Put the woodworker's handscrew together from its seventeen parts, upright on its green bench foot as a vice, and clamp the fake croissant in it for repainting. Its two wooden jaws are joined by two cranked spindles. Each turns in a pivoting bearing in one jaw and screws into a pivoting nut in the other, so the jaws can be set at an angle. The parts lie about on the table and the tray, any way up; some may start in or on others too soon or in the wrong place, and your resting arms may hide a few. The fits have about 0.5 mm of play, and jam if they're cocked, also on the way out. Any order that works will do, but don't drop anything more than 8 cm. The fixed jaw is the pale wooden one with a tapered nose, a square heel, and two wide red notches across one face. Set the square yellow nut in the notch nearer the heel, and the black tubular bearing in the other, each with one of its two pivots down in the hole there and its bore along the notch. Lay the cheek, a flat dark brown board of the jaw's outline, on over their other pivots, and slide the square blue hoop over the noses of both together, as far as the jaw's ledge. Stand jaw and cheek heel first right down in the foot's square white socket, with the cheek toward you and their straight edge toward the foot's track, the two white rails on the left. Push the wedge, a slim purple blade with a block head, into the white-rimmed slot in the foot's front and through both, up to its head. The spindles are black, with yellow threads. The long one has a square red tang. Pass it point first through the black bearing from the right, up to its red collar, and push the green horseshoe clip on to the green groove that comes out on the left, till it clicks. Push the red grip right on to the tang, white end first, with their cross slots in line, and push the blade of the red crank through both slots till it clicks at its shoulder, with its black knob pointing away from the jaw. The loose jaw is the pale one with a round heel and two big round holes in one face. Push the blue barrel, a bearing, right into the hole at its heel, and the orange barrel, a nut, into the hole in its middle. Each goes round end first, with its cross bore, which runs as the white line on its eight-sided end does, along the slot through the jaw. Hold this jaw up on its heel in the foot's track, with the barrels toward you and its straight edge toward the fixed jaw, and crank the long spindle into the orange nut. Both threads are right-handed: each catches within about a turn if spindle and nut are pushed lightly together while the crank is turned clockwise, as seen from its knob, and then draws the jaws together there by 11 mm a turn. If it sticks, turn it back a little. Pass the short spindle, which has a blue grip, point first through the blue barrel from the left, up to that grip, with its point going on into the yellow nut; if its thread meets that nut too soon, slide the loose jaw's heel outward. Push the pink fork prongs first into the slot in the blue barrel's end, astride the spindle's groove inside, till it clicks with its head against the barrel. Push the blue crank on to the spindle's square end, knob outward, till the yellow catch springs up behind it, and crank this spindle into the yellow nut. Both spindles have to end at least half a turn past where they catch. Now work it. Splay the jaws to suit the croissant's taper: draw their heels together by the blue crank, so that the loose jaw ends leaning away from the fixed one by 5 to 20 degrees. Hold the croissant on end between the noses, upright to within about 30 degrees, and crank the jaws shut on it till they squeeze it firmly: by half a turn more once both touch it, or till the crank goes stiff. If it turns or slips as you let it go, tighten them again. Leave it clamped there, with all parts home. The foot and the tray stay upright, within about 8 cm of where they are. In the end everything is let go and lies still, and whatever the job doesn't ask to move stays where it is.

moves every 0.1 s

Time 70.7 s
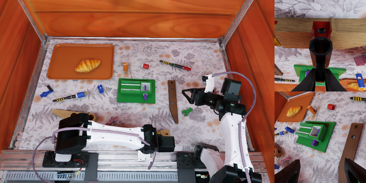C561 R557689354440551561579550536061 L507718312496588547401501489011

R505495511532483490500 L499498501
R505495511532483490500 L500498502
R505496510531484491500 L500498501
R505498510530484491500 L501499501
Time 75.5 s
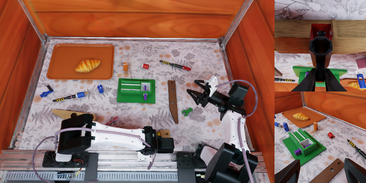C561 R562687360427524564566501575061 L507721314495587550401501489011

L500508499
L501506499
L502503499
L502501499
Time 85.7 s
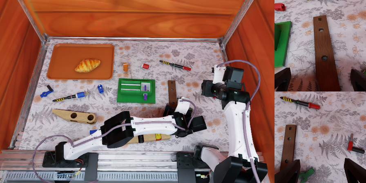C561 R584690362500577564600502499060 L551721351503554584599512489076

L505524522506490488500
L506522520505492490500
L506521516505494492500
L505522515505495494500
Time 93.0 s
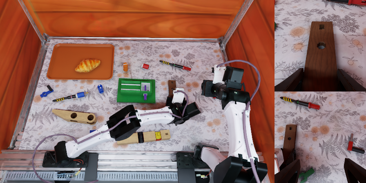C561 R584690362500577564600502499060 L553735372501549587600501498042

L499469499
L497464495500502499490
L496458490500504499490
L493457479500508498490
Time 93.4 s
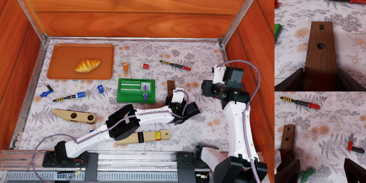C561 R584690362500577564600502499060 L550733371499551586600507497042

L495454470501512495490
L497456462502516492490
L505459455502519489490
L511463458502518488490
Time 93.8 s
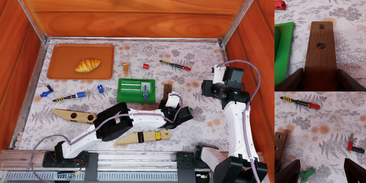C561 R584690362500577564600502499060 L543729360508553584598511484042

L511464459502519488490
L507465458501519488490
L503466458501519489490
L505463456501519488490
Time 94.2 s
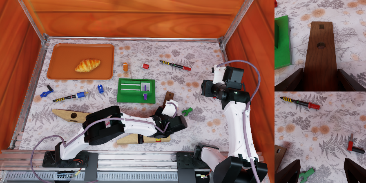C561 R584690362500577564600502499060 L541727348522554581594510467042

L505463454500520488490
L502466454500520489490
L500469453500521491490
L499471452499521491490
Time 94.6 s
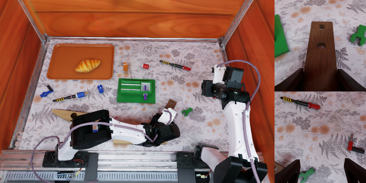C561 R584690362500577564600502499060 L538723336537555575587508451042

L500471454499520490490
L500469452499520489490
L500468451499520489490
L499469452498520489490
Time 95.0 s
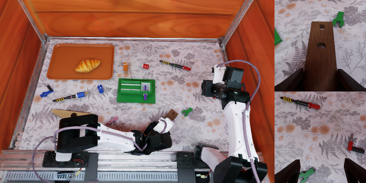C561 R584690362500577564600502499060 L535721324548556567578508437042

L498470452498520489490
L496471451498520490490
L496473452498520490490
L496473450497520490490
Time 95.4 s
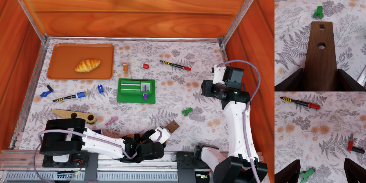C561 R584690362500577564600502499060 L532718309561557555563507423042

L495473450497521490490
L495473451497520490490
L494474450496520491490
L493474449496521491490
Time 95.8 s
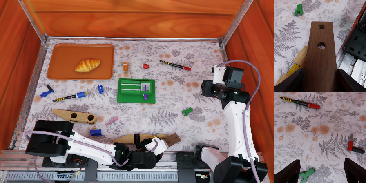C561 R584690362500577564600502499060 L529715296570557542548505412042

L492476451496520491490
L488478461496520492490
L487480470496521492490
L488481495497518492490
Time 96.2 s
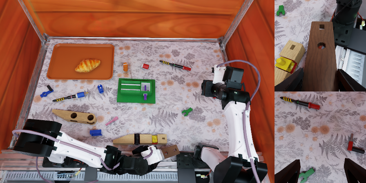C561 R584690362500577564600502499060 L524713286577558528532503405042

L491481514498516491490
L496481522498512490490
L498480525499512489490
L499479522499513488490
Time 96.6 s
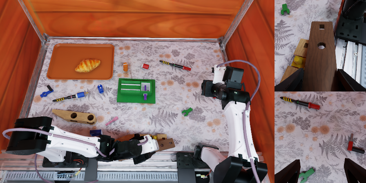C561 R584690362500577564600502499060 L520714297577559523526503404042

L499478525500514487490
L501477515500512487490
L503479510501513487490
L504480508501513486490
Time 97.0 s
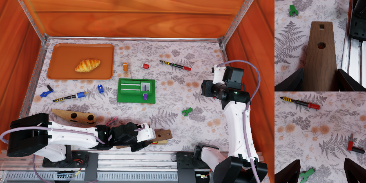C561 R584690362500577564600502499060 L519715307578559520523503403042

L503482510501512487490
L502484511501509488490
L504489501501510489490
L505494496501509490490
